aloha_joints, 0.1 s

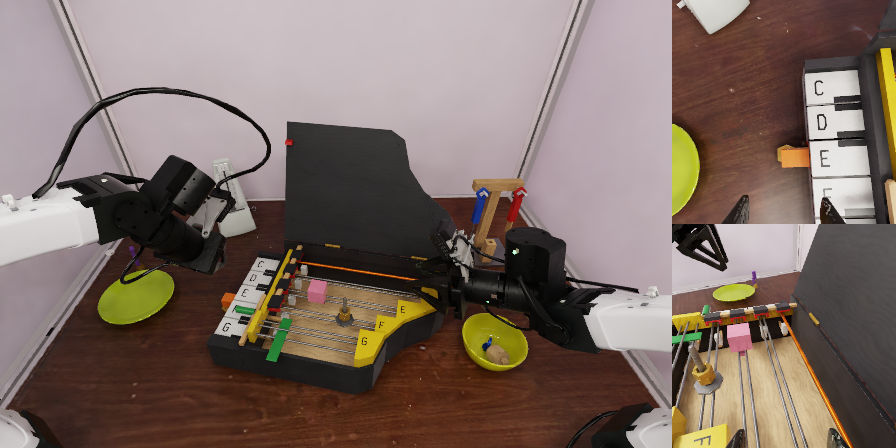R joints 30 69 25 27 -30 -8, 265 -151 170, 46 85 -26, 88 -48 -1, 45. L joints -37 83 70 -46 -13 -14, 314 217 175, 53 -12 -84, -31 -95 -6, 41. Camera -163 -8 630, 78 -1 -62, -2 -100 -1
[-0.639, 1.443, 1.224, -0.811, -0.223, -0.238, 0.44, 0.526, 1.213, 0.442, 0.474, -0.530, -0.144, 0.48]

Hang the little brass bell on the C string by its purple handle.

[-0.517, 1.426, 1.131, -0.697, -0.265, -0.245, 0.44, 0.526, 1.213, 0.442, 0.474, -0.530, -0.144, 0.48]
